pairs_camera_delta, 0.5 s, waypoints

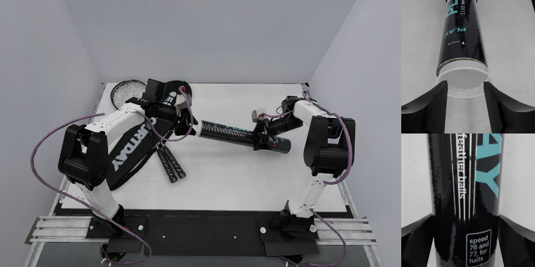R 228 31 907, -79 34 51, 0 -83 56, 68. L -23 -27 833, 94 23 25, -3 79 -61, 47. Camera 854, -1 -57 -82

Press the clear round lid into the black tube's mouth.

R: position x=+1 y=+0 z=+0 rotation rx=+0.1 ry=+0.1 rz=-0.1 grip=-28 | L: position x=+9 y=-1 z=+5 rotation rx=+0.4 ry=-1.0 rz=-0.3 grip=+13
